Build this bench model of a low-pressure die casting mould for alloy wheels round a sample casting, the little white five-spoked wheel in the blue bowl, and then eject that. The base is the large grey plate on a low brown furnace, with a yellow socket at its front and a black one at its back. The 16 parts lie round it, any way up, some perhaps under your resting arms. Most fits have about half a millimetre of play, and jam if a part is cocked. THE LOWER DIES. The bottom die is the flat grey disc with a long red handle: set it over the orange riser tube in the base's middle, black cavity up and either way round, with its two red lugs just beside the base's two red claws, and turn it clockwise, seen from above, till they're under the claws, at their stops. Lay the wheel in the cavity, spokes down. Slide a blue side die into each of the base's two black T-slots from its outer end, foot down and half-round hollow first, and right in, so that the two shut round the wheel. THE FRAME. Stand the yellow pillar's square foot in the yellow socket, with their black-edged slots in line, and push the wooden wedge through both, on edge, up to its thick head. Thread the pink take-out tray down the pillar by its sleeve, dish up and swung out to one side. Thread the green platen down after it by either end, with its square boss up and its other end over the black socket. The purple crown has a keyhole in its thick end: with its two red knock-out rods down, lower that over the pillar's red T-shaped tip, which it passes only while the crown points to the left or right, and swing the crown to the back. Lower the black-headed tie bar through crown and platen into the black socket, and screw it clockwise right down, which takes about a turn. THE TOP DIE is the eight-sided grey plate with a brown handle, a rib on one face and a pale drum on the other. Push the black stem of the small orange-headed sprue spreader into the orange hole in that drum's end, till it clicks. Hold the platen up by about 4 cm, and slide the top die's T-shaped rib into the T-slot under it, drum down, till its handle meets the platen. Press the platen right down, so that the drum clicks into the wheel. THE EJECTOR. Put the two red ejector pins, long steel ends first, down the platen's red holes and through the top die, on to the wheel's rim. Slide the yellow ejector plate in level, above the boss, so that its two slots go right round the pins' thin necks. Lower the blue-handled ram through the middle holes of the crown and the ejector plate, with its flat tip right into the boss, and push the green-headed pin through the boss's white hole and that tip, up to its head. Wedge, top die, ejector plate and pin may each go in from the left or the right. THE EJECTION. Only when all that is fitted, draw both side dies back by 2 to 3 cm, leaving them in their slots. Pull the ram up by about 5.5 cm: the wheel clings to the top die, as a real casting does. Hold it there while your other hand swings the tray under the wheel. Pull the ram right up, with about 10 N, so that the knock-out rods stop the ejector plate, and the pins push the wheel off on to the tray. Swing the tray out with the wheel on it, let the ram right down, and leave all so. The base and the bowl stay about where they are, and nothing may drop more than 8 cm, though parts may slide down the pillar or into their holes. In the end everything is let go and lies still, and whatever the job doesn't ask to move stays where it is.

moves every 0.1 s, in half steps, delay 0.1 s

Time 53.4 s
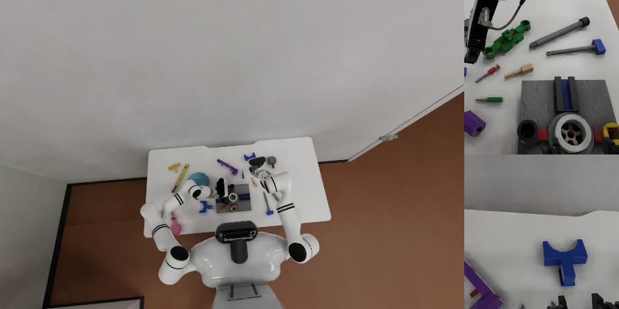C569 R537836359487585550597499525035e548714299 L497826304550587505509500400057e415742267

R493522525
R496522518
R494524520
R496520518
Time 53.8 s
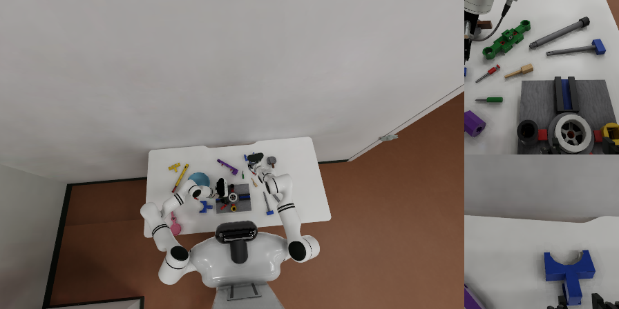C569 R536840365487585550597500525035e550721299 L497826304550587505509500400057e415742267

R497522508
R499520508
R498518504
R500512502
